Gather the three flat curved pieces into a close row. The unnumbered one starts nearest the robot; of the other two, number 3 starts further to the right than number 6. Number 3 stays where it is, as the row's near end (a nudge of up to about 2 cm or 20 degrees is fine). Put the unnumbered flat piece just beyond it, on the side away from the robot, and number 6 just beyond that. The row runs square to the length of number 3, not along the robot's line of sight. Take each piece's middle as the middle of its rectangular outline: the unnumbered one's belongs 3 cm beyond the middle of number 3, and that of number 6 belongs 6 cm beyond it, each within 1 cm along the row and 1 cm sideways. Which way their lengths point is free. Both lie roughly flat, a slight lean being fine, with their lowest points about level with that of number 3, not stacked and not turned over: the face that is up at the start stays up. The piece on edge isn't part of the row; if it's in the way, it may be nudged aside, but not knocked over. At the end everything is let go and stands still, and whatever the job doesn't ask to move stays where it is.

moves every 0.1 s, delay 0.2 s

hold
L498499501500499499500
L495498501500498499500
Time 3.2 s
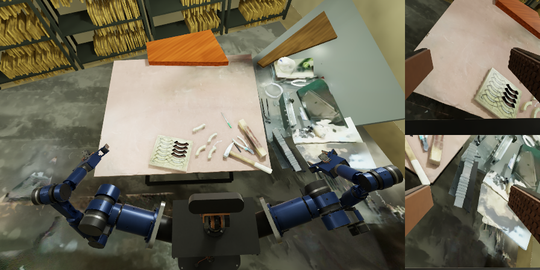C563 R632750342499581559578464552074 L376749353498563578586461534076

L493497502499497499500
L492495504500497498500
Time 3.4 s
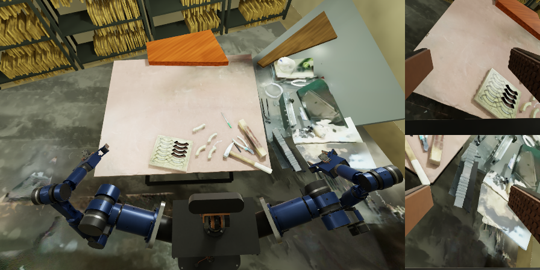C563 R632750342499581559578464552074 L376749353497563578585461535076

L489496503499496498500
L488493504500494497500
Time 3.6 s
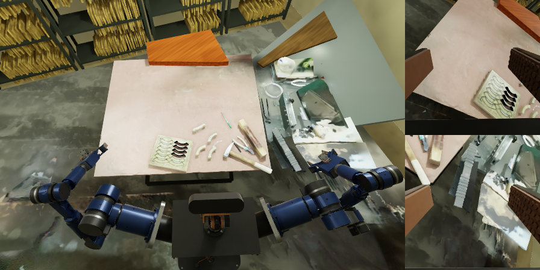C563 R632750342499581559578464552074 L375748354496563578584460537076

L487492506500494497500
L487490508500494496500
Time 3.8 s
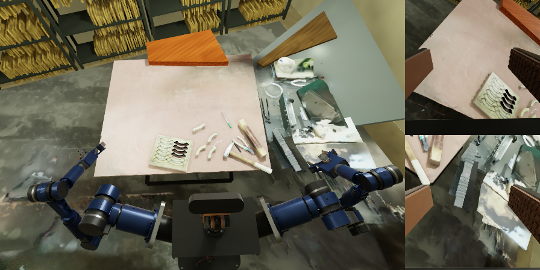C563 R632750342499581559578464552074 L373747354495563577582458539076

L486489507499493496500
L486487509500493496500
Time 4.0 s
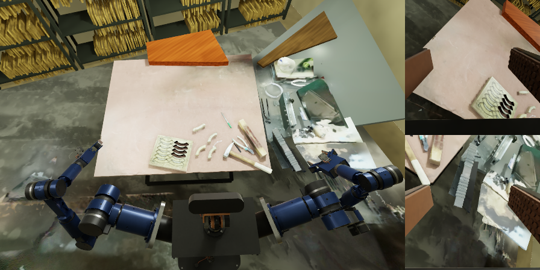C563 R632750342499581559578464552074 L369744356493563577578455544076

L487485512501493496500
L488484513500492495500
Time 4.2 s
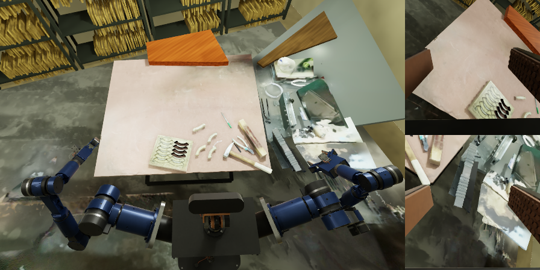C563 R632750342499581559578464552074 L366742358491563577574452548076

L491483514500492495500
L493482516500492495500
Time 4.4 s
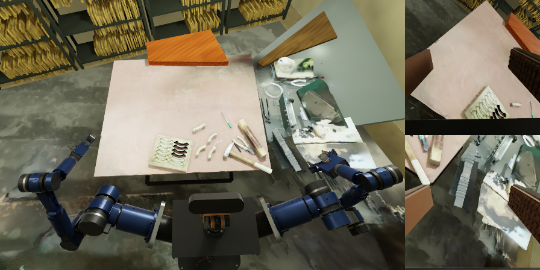C563 R632750342499581559578464552074 L363739360488563577568449552076

L495481519501492494500
L499480521501492494500
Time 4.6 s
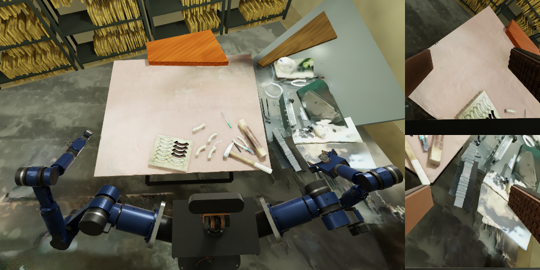C563 R632750342499581559578464552074 L361736362487563576564447555076

L502481523500492493500
L506482525500492492500
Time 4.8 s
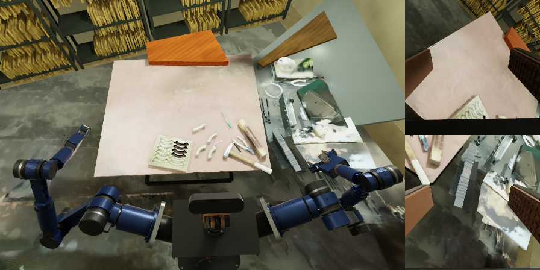C563 R632750342499581559578464552074 L360731368484563576555442560076

L511484526500492492500
L516485528500492492500
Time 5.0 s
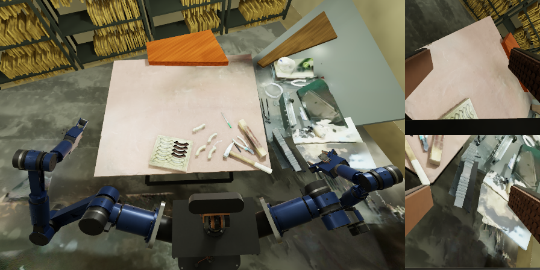C563 R632750342499581559578464552074 L360727373484564575547438563076

L521487530500492492500
L526490532500493491500
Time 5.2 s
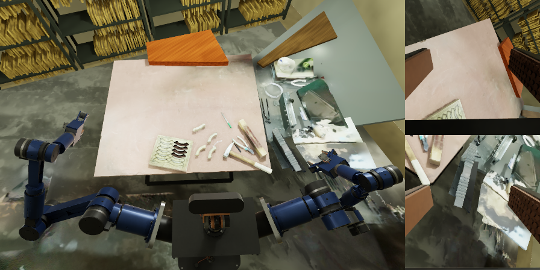C563 R632750342499581559578464552074 L363723379483564575539435565076

L531494532500493491500
L535498532499492490500
